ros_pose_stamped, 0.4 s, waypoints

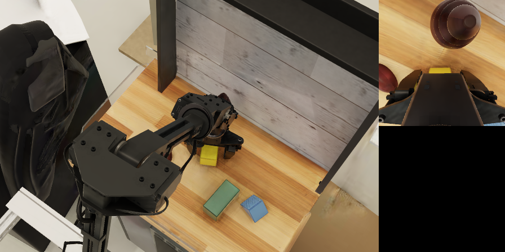R 316 19 27, 2 1 -100, 45 -89 0, 51. Camera 14 -150 853, 35 25 -90, 58 -82 0
pose: {position: {x: 0.3159, y: 0.0192, z: 0.0269}, orientation: {x: -0.973, y: -0.230, z: -0.013, w: 0.002}}
gripper: {position: 0.0507}

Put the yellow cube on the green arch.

pose: {position: {x: 0.3110, y: 0.0195, z: 0.0190}, orientation: {x: -0.973, y: -0.229, z: -0.004, w: 0.003}}
gripper: {position: 0.0132}
